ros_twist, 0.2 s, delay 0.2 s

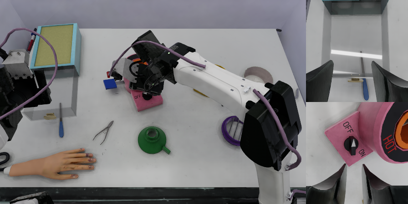R 379 23 112, 31 38 -87, 95 -13 28, 21. L 346 370 148, 84 11 -54, 12 -99 -2, 59. Camera -35 16 727, 51 -1 -86, -1 -100 1

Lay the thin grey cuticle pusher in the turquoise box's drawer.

right_twist: {linear: {x: 0.000, y: 0.000, z: 0.000}, angular: {x: 0.00, y: 0.00, z: 0.00}}
right_gripper: {position: 0.022}
left_twist: {linear: {x: 0.000, y: 0.000, z: 0.000}, angular: {x: 0.02, y: -0.03, z: -0.01}}
left_gripper: {position: 0.060}
